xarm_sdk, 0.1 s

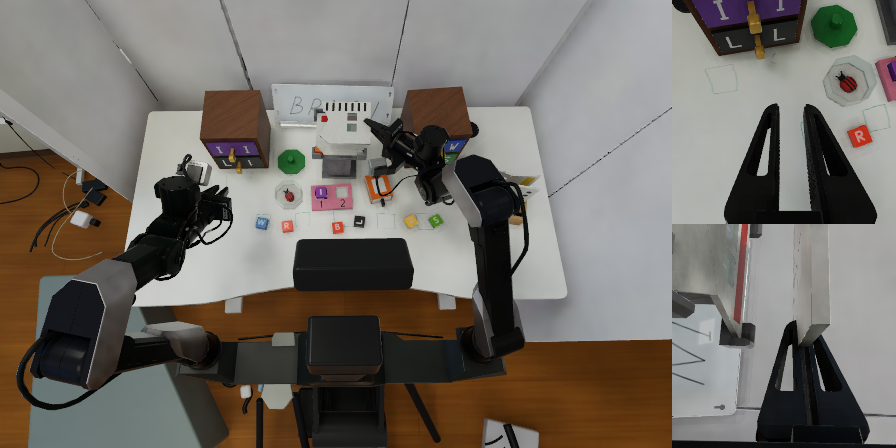R 510 -81 199, 67 74 -5, 6 2 100, 5. L 328 265 223, 75 -16 -64, -21 -98 0, 20. Camera -10 8 983, 32 0 -95, -2 -100 0
right.set_servo_cartesian([510.0, -81.5, 198.8, 93.1, -1.6, 137.9])
right.set_gripper_position(47)
left.set_servo_cartesian([328.1, 264.7, 223.0, 179.6, -50.4, -11.9])
left.set_gripper_position(171)

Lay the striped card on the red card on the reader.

right.set_servo_cartesian([510.2, -72.8, 203.8, 90.6, -0.5, 138.4])
right.set_gripper_position(0)
left.set_servo_cartesian([328.4, 264.5, 222.7, 179.7, -50.4, -12.0])
left.set_gripper_position(170)
